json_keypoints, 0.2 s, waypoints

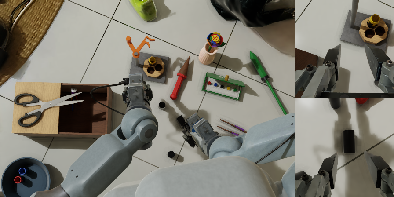R 222 -110 64, 38 18 -91, 45 -89 1, 41. L 391 43 145, 58 -4 -82, -6 -100 1, 34. Camera 115 53 1435, 16 -3 -99, -17 -99 0
{"right": {"points": [177.2, -131.5, 172.9, 208.7, -82.1, 63.8, 236.2, -136.9, 64.2]}, "left": {"points": [321.4, 48.6, 242.8, 389.0, 16.4, 145.2, 392.4, 70.6, 144.8]}}

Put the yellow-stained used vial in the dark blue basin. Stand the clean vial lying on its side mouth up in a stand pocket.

{"right": {"points": [177.2, -131.5, 173.0, 208.6, -81.9, 63.9, 236.2, -137.0, 64.2]}, "left": {"points": [362.4, 7.1, 215.1, 429.7, -24.9, 117.1, 433.6, 29.7, 117.3]}}
